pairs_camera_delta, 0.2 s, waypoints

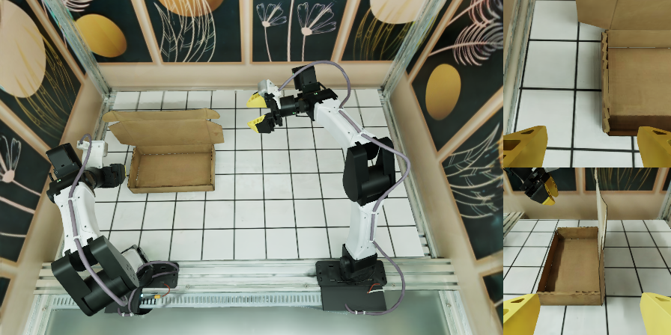R -2 -157 902, -96 17 21, -4 -87 49, 68. L -428 10 915, -3 -18 98, 100 -3 3, 59. Camera 963, 0 -49 -87

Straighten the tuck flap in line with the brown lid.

done
